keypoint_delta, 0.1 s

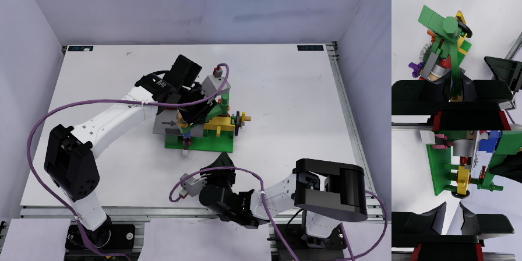R 63 858 373, -22 29 93, 1 -95 30, 31. L 1 776 473, 56 79 24, 41 -2 -91, 20. Camera 955, -2 88 48, 100 2 0

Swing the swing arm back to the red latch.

R500500500500496501500504499 L488492531501499477520497474
